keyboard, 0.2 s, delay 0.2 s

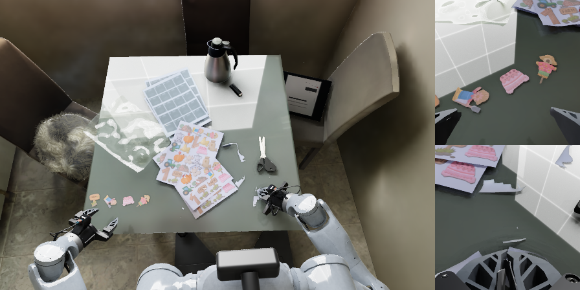R 164 1133 291, -55 71 44, 62 0 78, 3. L -425 1057 188, 28 70 65, 92 1 -40, 78. Camera 1146, -1 91 41, 100 1 0

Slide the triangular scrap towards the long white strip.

R> a1 r1 x1
